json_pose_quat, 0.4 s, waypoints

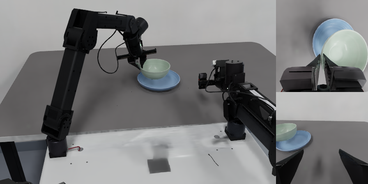R 243 -286 108, 95 9 -28, 9 -100 -2, 90. L 389 -19 94, 29 -27 -92, -18 -96 22, 4. Camera -706 133 653, 84 -11 -53, -13 -99 0
{"right": {"position": [0.243, -0.286, 0.108], "rotation": [0.036, -0.801, -0.030, -0.597], "gripper": 0.090}, "left": {"position": [0.389, -0.019, 0.094], "rotation": [0.125, 0.977, -0.071, 0.155], "gripper": 0.004}}

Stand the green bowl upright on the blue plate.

{"left": {"position": [0.403, -0.034, 0.081], "rotation": [0.124, 0.977, -0.067, 0.157], "gripper": 0.000}}
